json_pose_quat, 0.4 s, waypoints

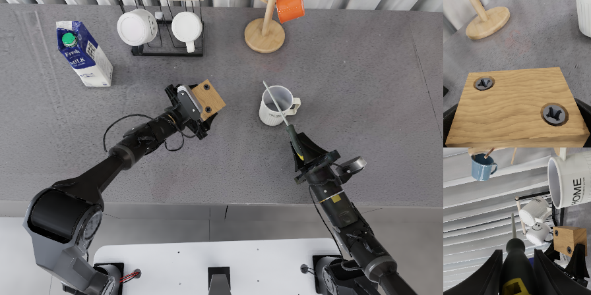R 286 -191 163, 92 40 0, -9 19 -98, 27. L 451 36 59, 66 -62 -44, -75 -56 -35, 88. Camera 66 1 789, 33 -2 -94, -3 -100 1
{"right": {"position": [0.286, -0.191, 0.163], "rotation": [0.628, -0.548, 0.448, -0.323], "gripper": 0.027}, "left": {"position": [0.451, 0.036, 0.059], "rotation": [0.095, 0.711, -0.461, 0.522], "gripper": 0.088}}

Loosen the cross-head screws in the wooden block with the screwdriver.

{"right": {"position": [0.281, -0.177, 0.163], "rotation": [0.635, -0.559, 0.435, -0.308], "gripper": 0.000}, "left": {"position": [0.427, 0.052, 0.154], "rotation": [-0.207, 0.591, -0.628, 0.462], "gripper": 0.047}}
